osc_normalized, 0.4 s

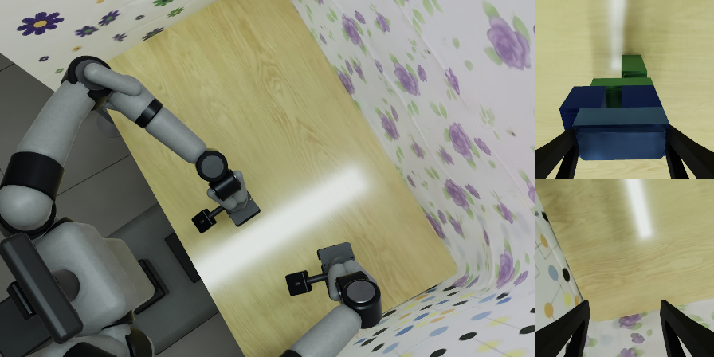R 406 -264 335, -1 1 -100, 33 94 0, 55. L 314 -12 173, 0 0 -100, -1 100 0, 63. Camera 321 -143 1512, 6 10 -99, 82 -57 0

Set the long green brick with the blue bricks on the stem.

[0.000, 0.000, 0.000, 0.000, 0.000, 0.000, -0.24, 0.000, -0.010, -0.034, 0.004, 0.001, -0.002, -0.14]
